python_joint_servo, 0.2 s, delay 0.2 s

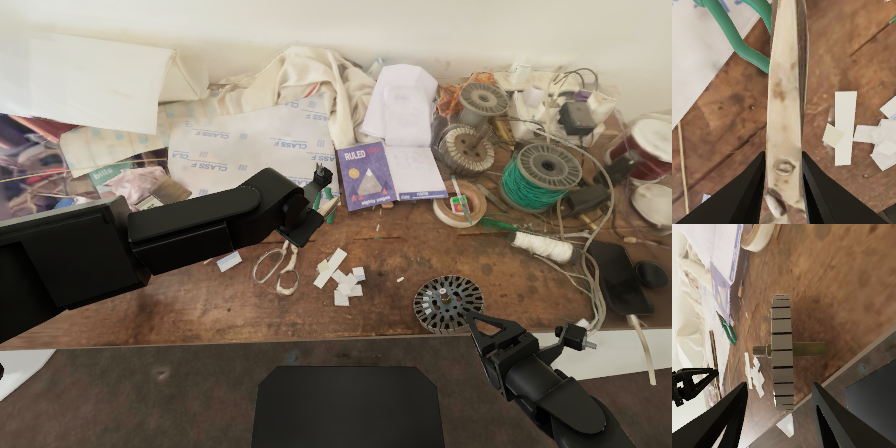R joints 41 15 2 -122 -80 -21 19, 314 -198 88, 76 31 -57, -44 -40 -80, 49. L joints 42 -31 -78 97 51 27 -70, 497 102 76, 15 -10 -98, -61 -79 -2, 27. Torso joints 11. Base. Camera 218 27 600, 49 1 -87, 1 -100 -1
right.servo_j([0.712, 0.264, 0.030, -2.123, -1.398, -0.359, 0.325])
right.gripper.move(0.049)
left.servo_j([0.724, -0.540, -1.358, 1.699, 0.889, 0.476, -1.227])
left.gripper.move(0.027)
torso.move(0.011)
base.move(0.000, 0.000, 0.000)

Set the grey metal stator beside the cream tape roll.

right.servo_j([0.675, 0.264, 0.048, -2.094, -1.393, -0.364, 0.325])
right.gripper.move(0.050)
left.servo_j([0.779, -0.573, -1.339, 1.592, 0.927, 0.351, -1.195])
left.gripper.move(0.022)
